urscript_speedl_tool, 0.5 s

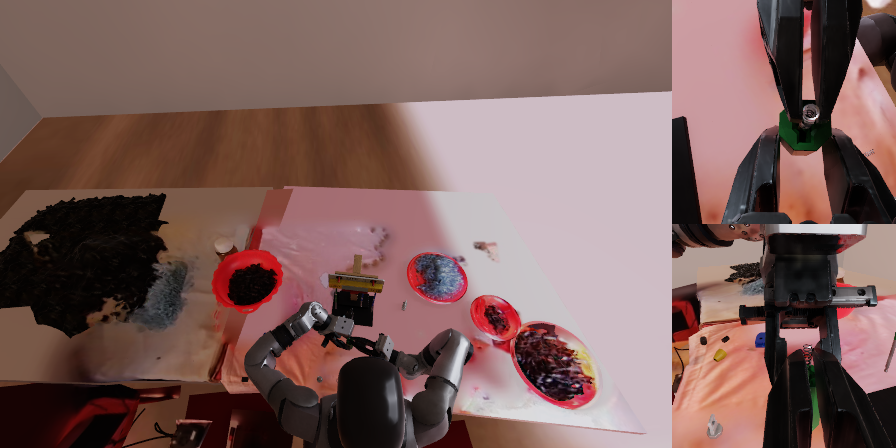R 57 921 335, -91 1 42, 42 1 91, 5. L 46 962 339, 64 71 -30, -42 -1 -91, 21. Camera 1077, 1 76 65, 100 -1 0

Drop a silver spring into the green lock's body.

speedl(in_tool([-0.009, -0.001, 0.000, 0.01, 0.02, 0.01]), a=5) # right
rq_move(255) # right
speedl(in_tool([0.000, 0.000, 0.000, 0.00, 0.00, 0.00]), a=5) # left
rq_move(225) # left
